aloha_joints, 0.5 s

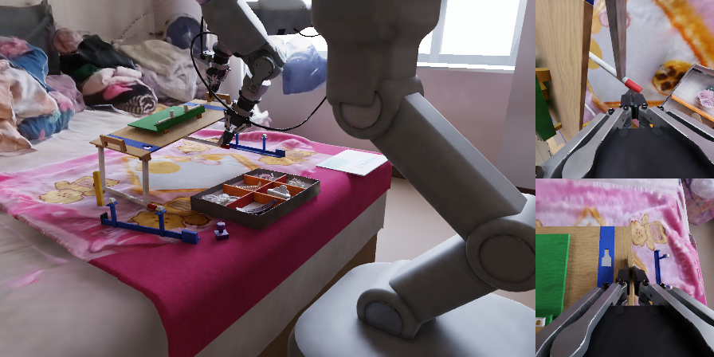R joints 11 63 -53 88 126 -29 79, 629 -89 249, 50 -15 -85, 1 -98 18, 9. L joints -31 -81 104 -105 -120 25 -59, 456 32 127, 50 11 -86, -71 -51 -48, 0. Camera -461 948 466, 59 -73 -33, -78 -63 0
[-0.550, -1.410, 1.814, -1.833, -2.101, 0.444, -1.026, 0.00, 0.191, 1.101, -0.933, 1.538, 2.206, -0.506, 1.376, 0.09]

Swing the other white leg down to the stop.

[-0.408, -1.366, 1.808, -1.758, -1.805, 0.333, -0.830, 0.00, 0.191, 1.101, -0.933, 1.538, 2.206, -0.506, 1.376, 0.00]
